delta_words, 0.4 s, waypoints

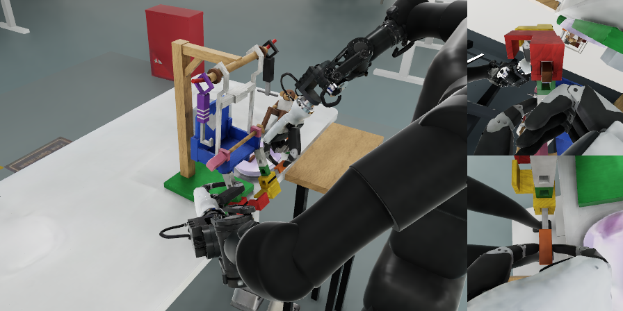R 128 629 911, -2 80 -60, -74 39 55, 15, tips -3 112 202, -6 151 206, -16 119 142, -33 121 143, -50 129 144. L 1 578 768, 50 -15 85, -76 39 52, 20, tips 40 111 198, 44 155 201, 41 120 137, 59 123 134, 77 131 132. Camera 686, 1 55 84, 100 -1 0

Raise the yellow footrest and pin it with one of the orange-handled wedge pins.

R left 3 down 2 near 6 tipleft 1 close 15t500500500i500500500r500500500 L right 0 close 20t500499500
